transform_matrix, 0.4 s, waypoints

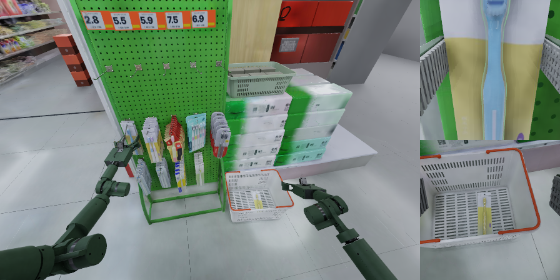R 665 -424 593, 74 -1 -67, -2 -100 0, 85. L 869 454 748, 100 0 0, 0 -100 0, 65. Base. Camera 110 2 1343, 77 1 -63, 1 -100 0
right matrix: 0.674 -0.020 0.738 0.665 -0.017 -1.000 -0.012 -0.424 0.738 -0.004 -0.675 0.593; gripper: 0.085
left matrix: 0.002 -0.002 1.000 0.869 -0.003 -1.000 -0.002 0.454 1.000 -0.003 -0.002 0.748; gripper: 0.065
base: 0.000 0.000 0.000

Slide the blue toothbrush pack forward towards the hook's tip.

right matrix: 0.674 -0.021 0.738 0.665 -0.017 -1.000 -0.013 -0.424 0.738 -0.004 -0.675 0.593
left matrix: 0.002 -0.003 1.000 0.821 -0.002 -1.000 -0.003 0.443 1.000 -0.002 -0.002 0.749; gripper: 0.063
